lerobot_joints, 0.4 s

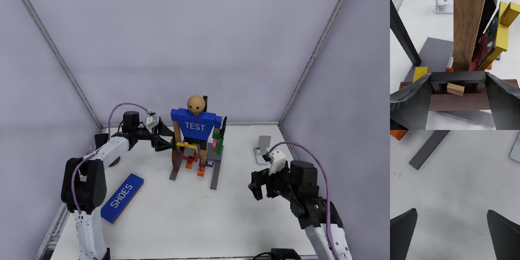R joints -3 47 49 -40 -19 -15, 249 -270 212, 77 30 -57, 36 -93 0, 89. L joints -8 120 93 -1 79 28, 463 78 213, 3 -100 -8, -100 -3 -1, 64. Camera -79 -18 836, 69 -1 -72, -2 -100 0
{"right_j1.pos": -2.5, "right_j2.pos": 46.5, "right_j3.pos": 48.7, "right_j4.pos": -40.3, "right_j5.pos": -19.4, "right_j6.pos": -14.6, "right_grip.pos": 99, "left_j1.pos": -8.1, "left_j2.pos": 120.2, "left_j3.pos": 92.9, "left_j4.pos": -0.8, "left_j5.pos": 79.3, "left_j6.pos": 27.6, "left_grip.pos": 71}

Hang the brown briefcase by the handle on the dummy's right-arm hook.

{"right_j1.pos": -2.5, "right_j2.pos": 46.5, "right_j3.pos": 48.7, "right_j4.pos": -40.3, "right_j5.pos": -19.4, "right_j6.pos": -14.6, "right_grip.pos": 100, "left_j1.pos": -8.0, "left_j2.pos": 120.6, "left_j3.pos": 93.0, "left_j4.pos": -2.7, "left_j5.pos": 78.6, "left_j6.pos": 28.6, "left_grip.pos": 25}
